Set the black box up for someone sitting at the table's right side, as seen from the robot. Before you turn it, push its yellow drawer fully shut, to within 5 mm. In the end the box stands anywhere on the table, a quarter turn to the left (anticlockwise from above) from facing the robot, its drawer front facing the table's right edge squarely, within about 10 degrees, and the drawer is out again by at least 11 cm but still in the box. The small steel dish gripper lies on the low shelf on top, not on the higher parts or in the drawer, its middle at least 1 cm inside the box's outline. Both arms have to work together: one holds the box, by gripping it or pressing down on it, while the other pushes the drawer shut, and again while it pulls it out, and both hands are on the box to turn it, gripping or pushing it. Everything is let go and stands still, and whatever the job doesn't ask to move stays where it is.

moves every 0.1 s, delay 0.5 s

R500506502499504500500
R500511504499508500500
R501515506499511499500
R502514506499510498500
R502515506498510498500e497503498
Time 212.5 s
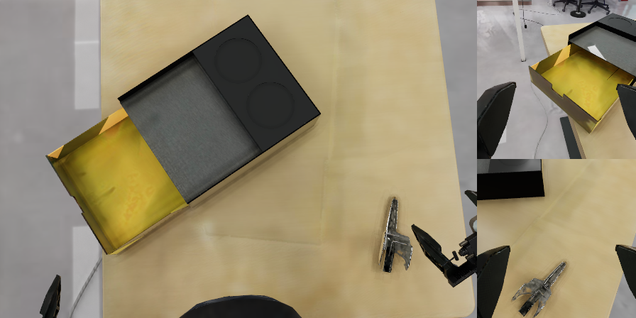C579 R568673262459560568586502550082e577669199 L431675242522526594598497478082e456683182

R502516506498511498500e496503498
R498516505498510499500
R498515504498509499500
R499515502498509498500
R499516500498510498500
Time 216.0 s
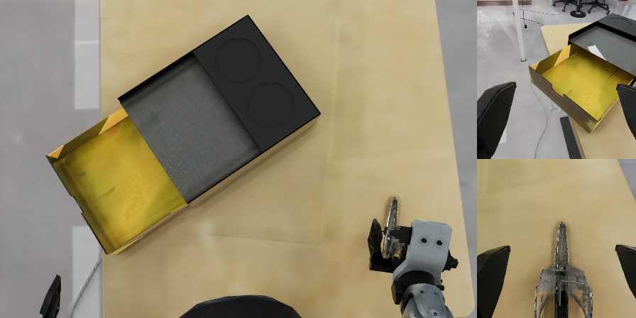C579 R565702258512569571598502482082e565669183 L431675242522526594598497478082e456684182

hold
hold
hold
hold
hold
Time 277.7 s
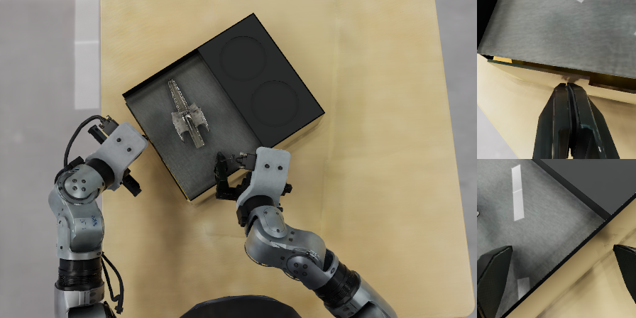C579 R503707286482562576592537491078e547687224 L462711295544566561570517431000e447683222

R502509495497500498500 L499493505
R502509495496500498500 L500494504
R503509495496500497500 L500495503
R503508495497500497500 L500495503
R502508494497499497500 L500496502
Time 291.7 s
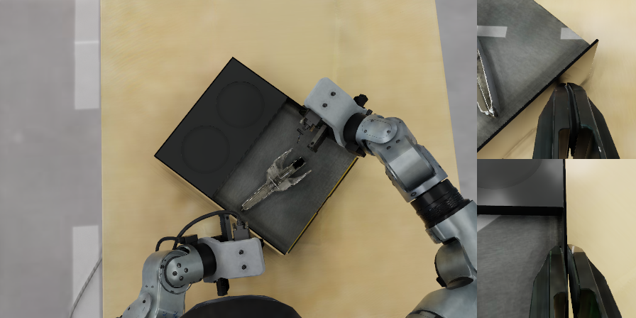C579 R526703305441568544558498581002e571659245 L511705250573565521514516402000e452688209

R478500487497482502498 L510499503503502500500
R479500488497483502499 L509498504503502501500
R480500487497483502499 L508498505503502501500
R484500488497486502499 L506499506503501501500e508502503
R485500488497487502499 L504499506503500500500e507502500
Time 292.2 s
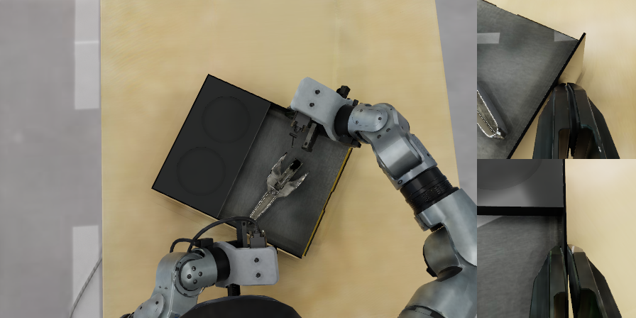C579 R520703304434568531541498591002e568659249 L516705247574565516507516402000e454689210

R485500488497488502499 L503499506504500501500
R485499488497487501499 L502499506504500501500
R484499487497487501499 L503499506503500501500
R486499487497488501499 L503500507
R487499487497489502499 L502500507503499501500
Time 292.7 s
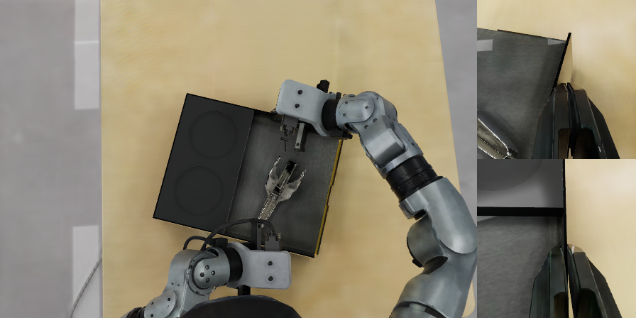C579 R514703303429568518523499597002e563659252 L521705245576565510500516401000e457690213

R488498488497491502499 L500500508503498501500
R489498488497491502499 L500499508503498501500
R488498487497491502499 L500499508503498501500
R487498487497490502499 L500500507503498501500
R488498487497490501499 L499500508503498501500
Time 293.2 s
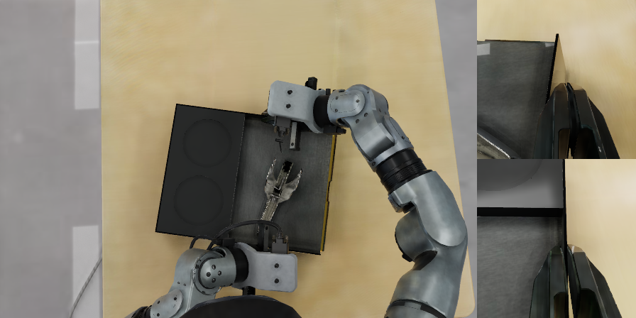C579 R510703302427568511513498599002e559659254 L523705245576565507496516401000e459690213

R488498488497491501499 L499500508503498501500
R489499488497491501499 L499500508503498501500e504501498
R489498488497491502499 L499500508503497501500e504501497
R489498488497491502499 L499500508503497501500
R490498488497492501499 L498500508503497501500
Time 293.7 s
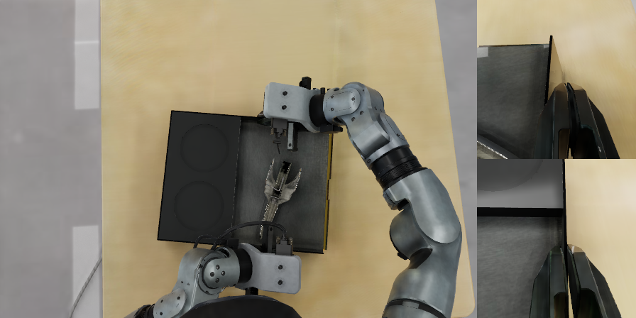C579 R508703301427568506507499600002e558659255 L524704244576565506494516401000e460690214

R490499488497491501499 L499501507503498501500
R490498488497491501499 L499501507503498501500
R490498488497491501499 L499501507502498501500
R491499488497492501499 L499501507502498501500
R493499489497493501499 L499501507502497501500
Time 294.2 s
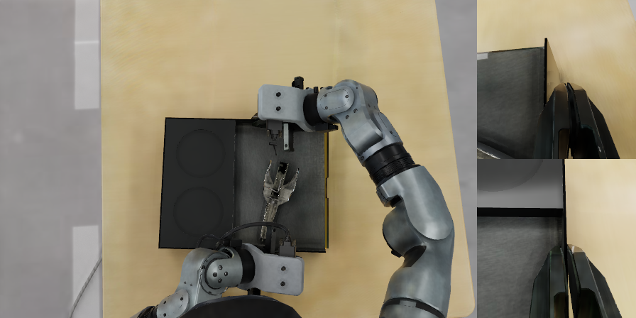C579 R506703300427568503503499600002e556659256 L525704244576564505493517402000e461691213

R493498489497493501499 L498501507502497501500
R494498490497494501499 L497501507502497501500
R495498490497495501499 L497501507502497501500
R495498490497495501499 L497501507502497501500
R494498490497495501499 L497501507502497501500
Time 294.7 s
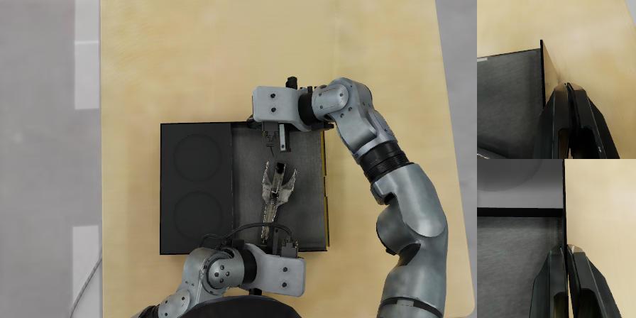C579 R504703299427568499498499600002e554659257 L526704243577564504491517402000e461691214

R494499490497495501499 L497501507502497501500
R494499490497495501498 L497501507502497501500
R494499490497495501540 L497501503502497501500
R494499490497495501540 L497501499502497501500
R511483491498496501533 L484487497501506501500
